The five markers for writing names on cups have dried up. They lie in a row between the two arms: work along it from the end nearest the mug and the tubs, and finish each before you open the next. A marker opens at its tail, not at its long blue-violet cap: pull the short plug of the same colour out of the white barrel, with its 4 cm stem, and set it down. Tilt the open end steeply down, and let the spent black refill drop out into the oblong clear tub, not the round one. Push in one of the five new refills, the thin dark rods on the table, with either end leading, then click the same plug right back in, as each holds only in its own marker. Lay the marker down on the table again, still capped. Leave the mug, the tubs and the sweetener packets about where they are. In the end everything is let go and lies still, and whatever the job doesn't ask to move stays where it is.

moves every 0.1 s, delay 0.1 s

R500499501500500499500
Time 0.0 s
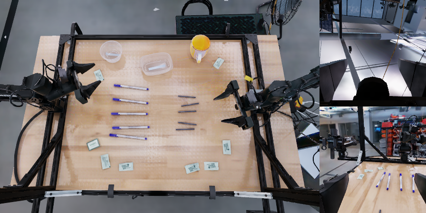C572 R551692310403496476476501597080 L440688345591489541461517591080

R499498503501501496500
R498495505502503491500
R496494507504504487500
R495492509504504484500
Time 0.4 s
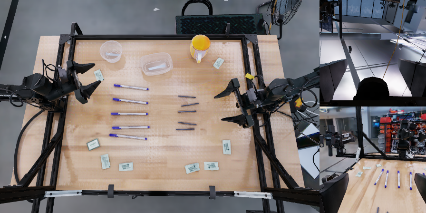C572 R550690312402503478478501598080 L440688345591489541461517591080

R494491511504505481500
R494490512503506479500
R493492513503507477500
R492492513503507477500
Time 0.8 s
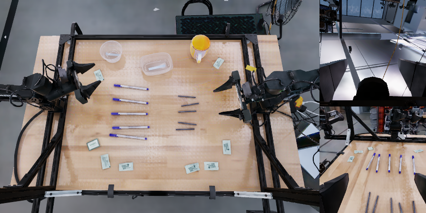C572 R548686316406530487486500599080 L440688345591489541461517591080

R492492513502507477500
R492494512501507479500
R493495511500507481500
R494498509500506484500
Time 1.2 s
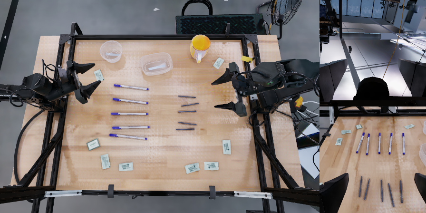C572 R545683322420560498497500600080 L440688345591489541461517591080

R496498507500504488500
R497499504500502493500
hold
hold
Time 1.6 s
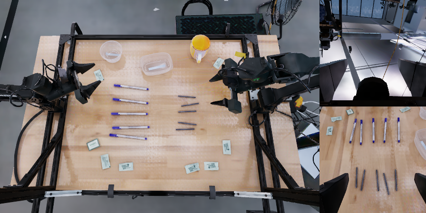C572 R544683324428569501501500600080 L440688345591489541461517591080

hold
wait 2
R498501500
R492501500500501499500
R483502502500501497500
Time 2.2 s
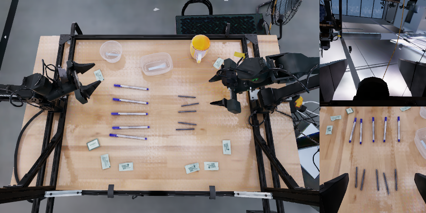C572 R542683324429570501501499600080 L440688345591489541461517591080

R474503504501501497500
R466506507501501496500
R460510508501502495500
R454515511500502494500
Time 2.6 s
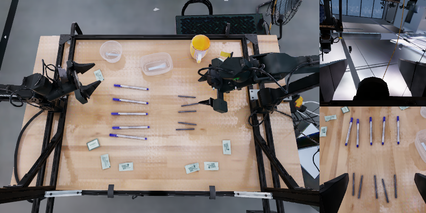C572 R530686326433574503504499600080 L440688345591489541461517591080

R451521513500502494500
R448527518500503494500
R448533520500502494500
R449540523500502494500
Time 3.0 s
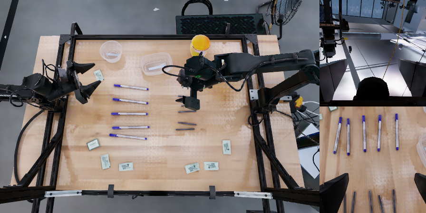C572 R510697332441580506507498600080 L440688345591489541461517591080

R453545524499502494500
R458548525499502494500
R464550525499502494500
R469547525499502495500
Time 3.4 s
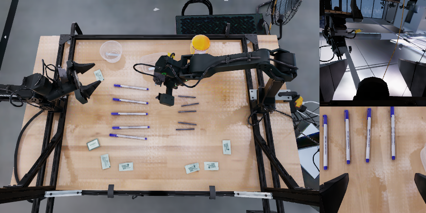C572 R494715340448585506509499600080 L440688345591489541461517591080

R476544522499502496500
R482538518499501497500
R488529514499501497500
R493517508
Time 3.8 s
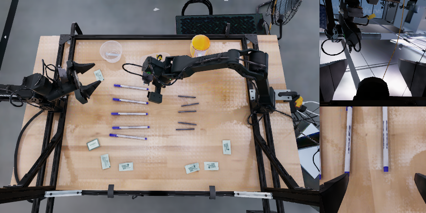C572 R486732348453588506512500599080 L440688345591489541461517591080

R497506504
R499500502
hold
hold
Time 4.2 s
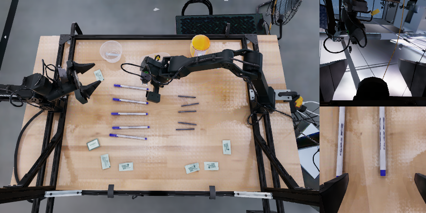C572 R485735349454589506512500599080 L440688345591489541461517591080

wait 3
L502501499501501502500
L506502499503501505500
L508502498504502507500
L510503497505503509500
L513505497506504511500
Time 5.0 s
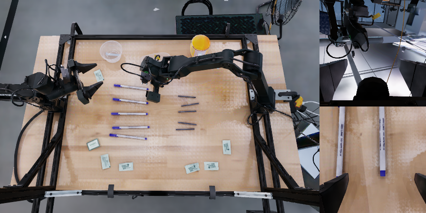C572 R485735350454589506512500599080 L443689344592496538462509592080

L516507498506505513500
L519509498506506514500
L521511498505506515500
L523515499505507516500
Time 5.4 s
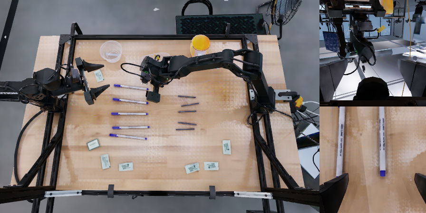C572 R485735350454589506512500599080 L450693344594512531469495595080

L524518502504507516500
L525522503503508516500
L524525503501509516500
L523528505500509516500
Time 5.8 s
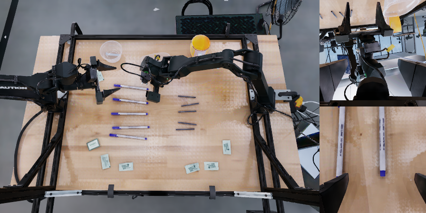C572 R485735350454589506512500599080 L458701345592532523480487597080

L523528506499509514500
L521532508498509513500
L519533509496508512500
L516533508495508511500
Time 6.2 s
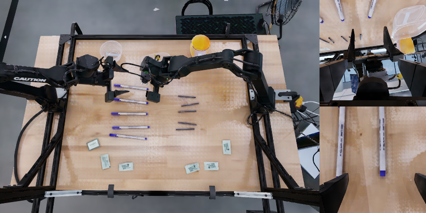C572 R485735350454589506512500599080 L466714348586551511495487599080

L514531508495507509500
L511530508495507508500
L509528507495506507500
L506524507496505505500
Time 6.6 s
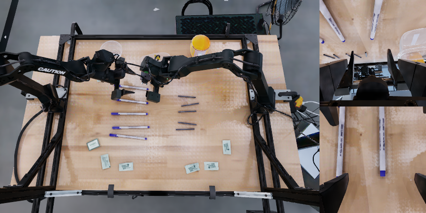C572 R485735350454589506512500599080 L471728351578562497506496600080

L505519505496504503500
L504513504497503502500
L502507502
L501503501
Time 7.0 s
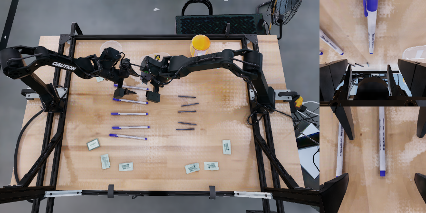C572 R485735350454589506512500599080 L472734353576565491510501599080

hold
hold
hold
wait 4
R500504500500500500460 L500503500500500501460
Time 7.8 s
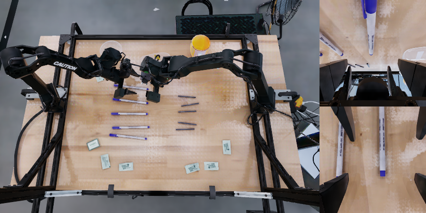C572 R485735350454589506512500599080 L473735353576565491511501599080

R500507501501500500460 L500507500500500501460
R501508502500500500460 L501508500500500500460
R501509501500500500474 L501507499500500499478
R501507501500500500486 L501507499500500500490
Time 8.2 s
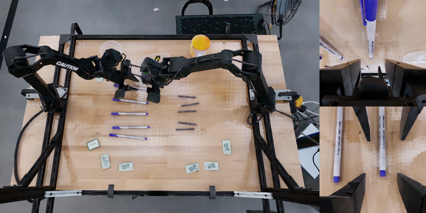C572 R485737350454588506512500599028 L473737353576565491511501599029

R501507501 L501506499
R501505501 L501504500
R501505501 L501504499
R500504500 L500505499
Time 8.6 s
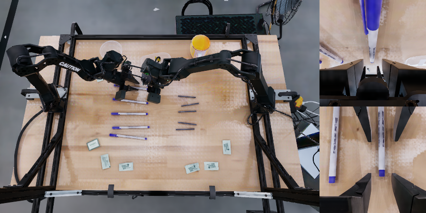C572 R485739350454588506512500599023 L473739352575565491511501599027

R501505501 L499505500
R501506500 L500504500
R501506500 L500505501
R501506500 L500505500
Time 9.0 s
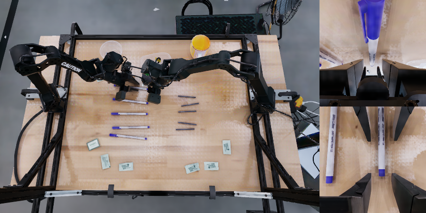C572 R485741350454588506512500599023 L473741352575565491511501599027

R500505500 L500504500
R501506500 L500504500
R501505500 L500505500
R501505500 L499506499
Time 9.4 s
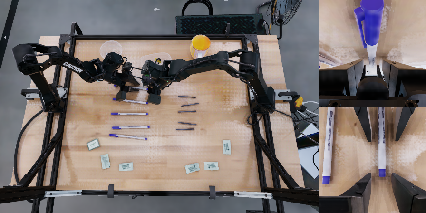C572 R485742350453588506512500599023 L474742352576564491511501599027

R501505501 L499506499
R501504501 L498505500
R501503501 L498504500
R502503500 L498504500
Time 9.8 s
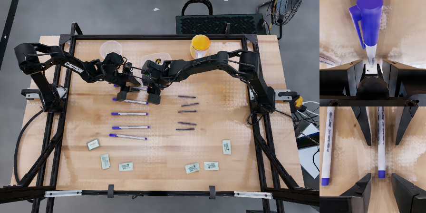C572 R485743350453588506512500599023 L474742352577563491511500599027

R502503500 L498504499
R501503500 L498503499
R501503500 L498503499
R501502499 L498503500
L498504500
L498504500
L498503499
R501502500 L498503499
R501502500 L497504499
L498504500
R502502500 L498504499
R501502500 L498503499
R501501500 L497501498
R501500500 L497499498
L497500499
L498501499
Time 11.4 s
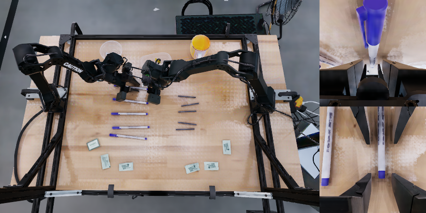C572 R485743351452588506512500599023 L474742352576564491511501599027

R501500500500500500477 L499502499500500501473
R501500499500500500477 L499502500500500500473
R501501500500500500488 L499502500500500500485
R500500500500500500494 L499501500500500500493
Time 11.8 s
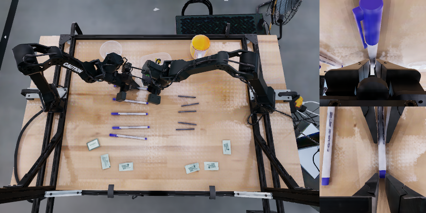C572 R485743350452588506512500599007 L474742352576564492511500599008

R501500500500500500494 L499501499499500501493
R501500500500500500494 L499501500500500501493
hold
hold
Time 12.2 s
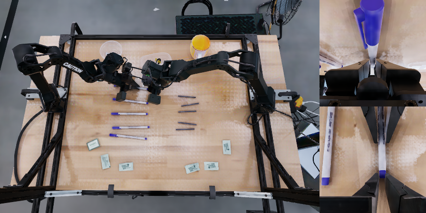C572 R485743350452588506512500599007 L474742352576564491511501599008

R507500500 L495500500
R512500499 L491500501
R514500498 L489500501
R512498498 L491499501
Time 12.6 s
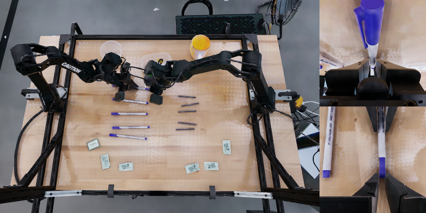C572 R488743350452588506512500599007 L471742352576565491510501599008

R511499499 L492498501
R509499500 L493499501
R504499500 L497499501
hold
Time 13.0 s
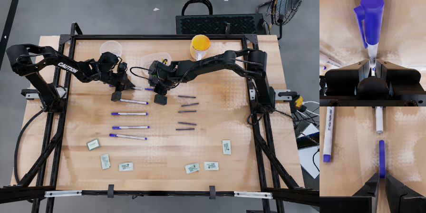C572 R492743350453588506512500599007 L468742352576565491511501599008

R499499499500500500515
R499498500500500500515
R499498500500500500512
R498498500 L501498500
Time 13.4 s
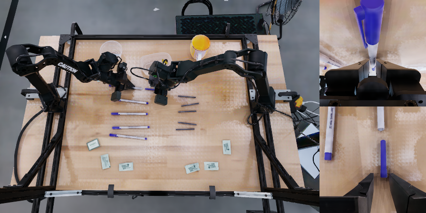C572 R492743349453588506512500599019 L468742352576565491511501599008

hold
hold
hold
R500495500 L501493500
R500491500 L500488500
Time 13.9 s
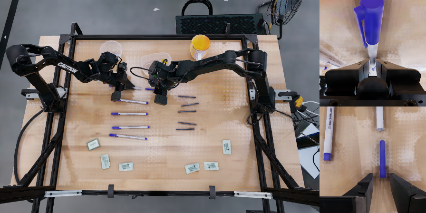C572 R492743350454589506512500599020 L468741352575565491510501599008

R500488501 L501484501
R499487500 L501484501
R500487500 L500484501
R499488500 L500486500
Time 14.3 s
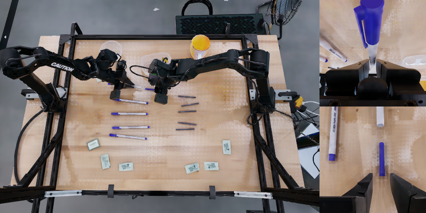C572 R493738350454589506512500599020 L468736352575566491510501599008

R499493500 L501491500
R499497499 L501497500
hold
hold
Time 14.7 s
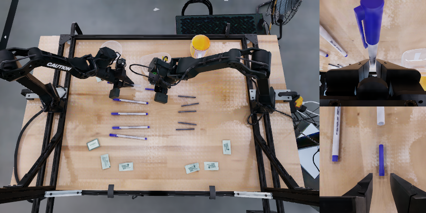C572 R492737350454589506512500599020 L468734352575565491510501599008

R499498501
R499498501
R499498499
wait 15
L503497505499496501493
L510489517499487504493
L517478531498477507493
L519466540499470507493
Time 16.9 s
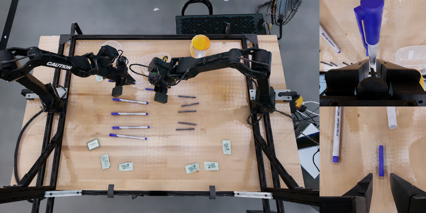C572 R492737350454588506512500599020 L472729359572569502495502600008

L515461539499468505493
L509462533500471503493
L503473521500480501493
L500489508500492500493
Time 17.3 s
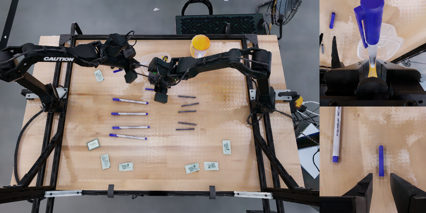C572 R492737350454588506512500599020 L476716372562573529457501590008

L500498501
hold
hold
hold
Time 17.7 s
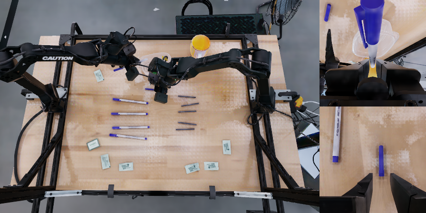C572 R492737350454588506512500599020 L476715372562573529457501590008

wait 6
L501501500498499500493
L503502500492497501493
L505503501485495501493
L507504501477492500493
L508504500470489501493
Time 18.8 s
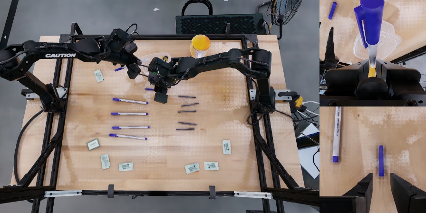C572 R492737350454588506512500599020 L477716372560577522452513587008

L509502500465486502493
L508501500462483503493
L507499500460481504493
L506495502459480505493
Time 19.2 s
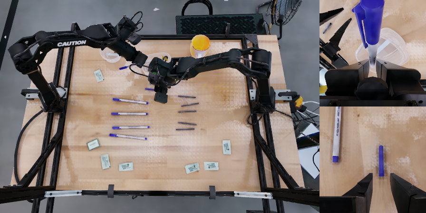C572 R492737350454588506512500599020 L481717372556582492432551553008

L504493503459480506493
L504490503461481506493
L503489504465482506493
L503490505471485506493
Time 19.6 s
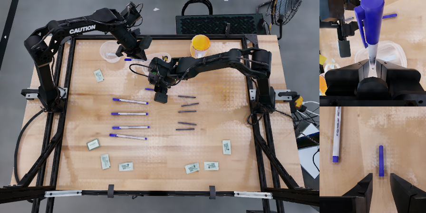C572 R492737350454588506512500599020 L482714374556575465420560501008

L502491505478488505493
L501494502486493503493
L501498501494497501493
hold
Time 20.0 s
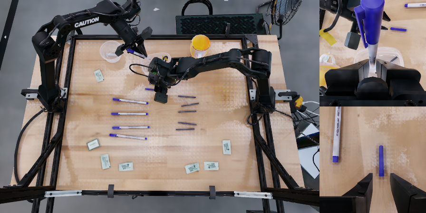C572 R492737350454588506512500599020 L483711375558569456419554479008

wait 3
R501499501
R504499499500500502500
R509498499500499503500
R515498498500499504500
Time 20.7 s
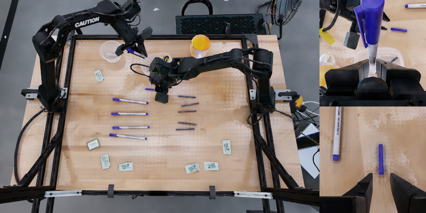C572 R494736349452587506512500599020 L483712375558569456419554479008

R520497496500499506500
R525498495500499507500
R529499494500499507500
R532499494501499508500
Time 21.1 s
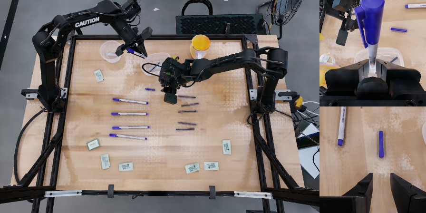C572 R504735348444583505511501599020 L483712375558569456419554479008

R534500493501499509500
R536501492501499509500
R537502492501499509500
R537504491501499508500
